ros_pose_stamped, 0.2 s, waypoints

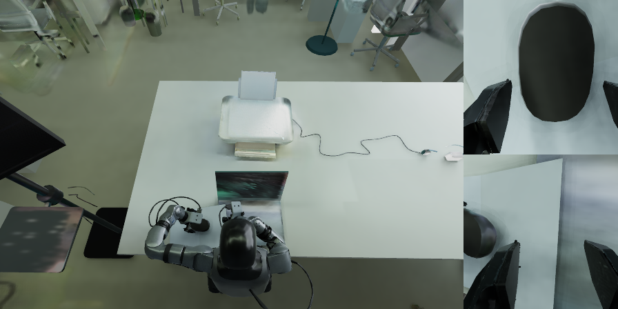R 208 53 83, 36 41 -84, 18 -91 -36, 52. L 191 218 47, -7 -44 -89, -99 16 0, 76. Camera -92 21 1204, 51 2 -86, 3 -100 -1
right_pose: {position: {x: 0.2084, y: 0.0534, z: 0.0833}, orientation: {x: -0.958, y: -0.052, z: -0.197, w: 0.201}}
right_gripper: {position: 0.0524}
left_pose: {position: {x: 0.1905, y: 0.2179, z: 0.0470}, orientation: {x: 0.632, y: -0.740, z: 0.150, w: 0.175}}
left_gripper: {position: 0.0758}

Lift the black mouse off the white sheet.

right_pose: {position: {x: 0.2084, y: 0.0533, z: 0.0833}, orientation: {x: -0.958, y: -0.053, z: -0.198, w: 0.201}}
right_gripper: {position: 0.0525}
left_pose: {position: {x: 0.1875, y: 0.2151, z: 0.0332}, orientation: {x: 0.631, y: -0.739, z: 0.152, w: 0.183}}
left_gripper: {position: 0.0763}
